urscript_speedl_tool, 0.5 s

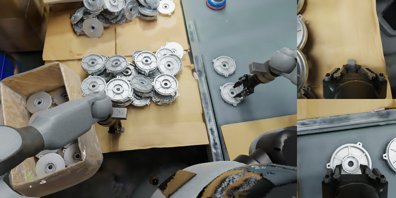R 427 952 433, -28 96 2, 5 -1 100, 48. L -132 970 250, 16 99 -1, -6 0 -100, 19. Camera 983, 0 92 38, 100 0 0

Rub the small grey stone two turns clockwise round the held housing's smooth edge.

speedl(in_tool([0.000, 0.001, -0.001, 0.00, -0.01, 0.00]), a=5) # right
rq_move(104) # right
speedl(in_tool([0.000, -0.001, 0.001, -0.01, -0.01, 0.01]), a=5) # left
rq_move(165) # left
